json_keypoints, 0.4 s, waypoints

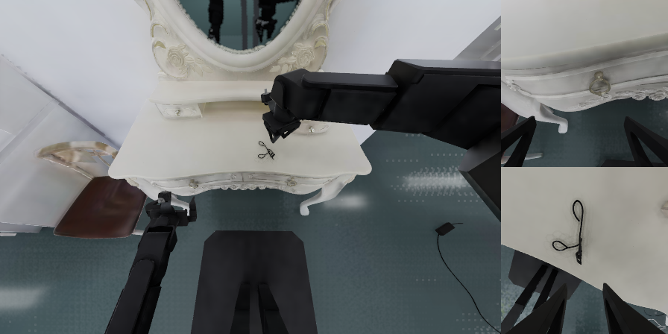R 531 -67 111, 0 0 -100, 49 -87 0, 40. L 363 285 -40, 84 13 -52, 5 -99 -16, 99. Base. Camera 216 23 466, 49 0 -87, 1 -100 0
{"right": {"points": [531.2, -66.5, 230.7, 516.5, -40.4, 110.7, 545.6, -92.7, 110.7]}, "left": {"points": [261.4, 270.1, 23.0, 365.4, 226.6, -49.2, 359.9, 343.7, -30.0]}, "base": [0.0, 0.0, 0.000]}

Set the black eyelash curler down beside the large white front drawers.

{"right": {"points": [531.8, -66.1, 230.1, 518.5, -39.0, 110.1, 547.9, -91.8, 110.2]}, "left": {"points": [261.4, 270.1, 22.8, 365.4, 226.6, -49.4, 360.0, 343.7, -30.1]}, "base": [1.8, 0.9, 0.000]}
